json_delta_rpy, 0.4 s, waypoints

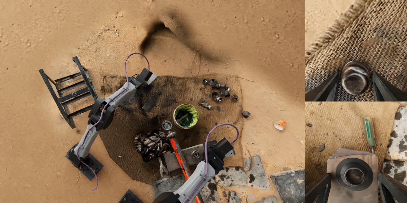R 488 -323 142, 31 -24 -92, -58 -81 1, 65. L 582 218 14, 37 -1 -93, -3 -100 0, 48. Camera 301 -58 1100, 20 16 -97, 63 -77 0

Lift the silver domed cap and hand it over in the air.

{"right": {"position": {"x": 2.1, "y": 2.3, "z": 2.4}, "rotation": {"roll": 0.2, "pitch": -0.5, "yaw": 0.2}, "grip": 0.71}, "left": {"position": {"x": 1.0, "y": 0.0, "z": 0.9}, "rotation": {"roll": -0.4, "pitch": -0.2, "yaw": 0.2}, "grip": 0.37}}
